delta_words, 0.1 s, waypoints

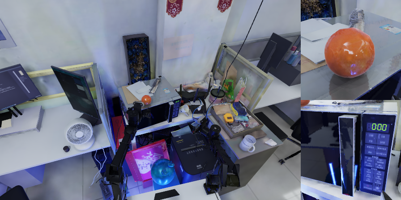R 302 936 738, -67 2 74, 74 1 67, 64. L -62 843 784, 22 16 96, 97 -1 -22, 88. Camera 1167, 0 70 72, 100 0 0

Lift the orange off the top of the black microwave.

R left 1 up 3 tipaway 0 close 1 L right 6 up 4 away 9 tipaway 1
